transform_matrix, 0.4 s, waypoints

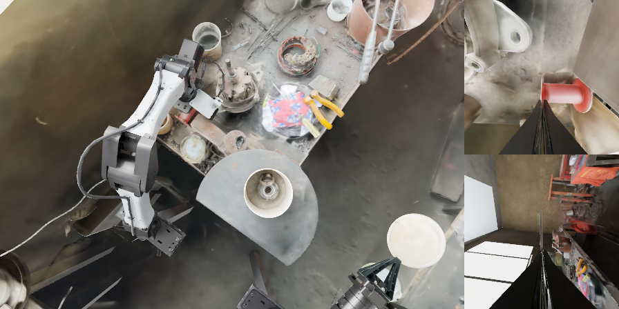R 309 -270 315, 99 -13 8, 7 -10 -99, 3. L 377 352 55, 0 -1 -100, -100 -10 1, 5. Camera 240 96 982, 8 6 -99, 59 -81 0
right matrix: -0.134 0.071 0.988 0.309 -0.987 -0.095 -0.127 -0.270 0.085 -0.993 0.083 0.315; gripper: 0.003
left matrix: 0.098 -0.995 -0.004 0.377 -0.995 -0.098 -0.011 0.352 0.010 0.005 -1.000 0.055; gripper: 0.005

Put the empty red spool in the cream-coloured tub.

right matrix: -0.137 0.070 0.988 0.310 -0.987 -0.096 -0.130 -0.271 0.085 -0.993 0.082 0.316; gripper: 0.000
left matrix: 0.098 -0.995 0.003 0.378 -0.995 -0.098 -0.005 0.353 0.006 -0.003 -1.000 0.058; gripper: 0.000
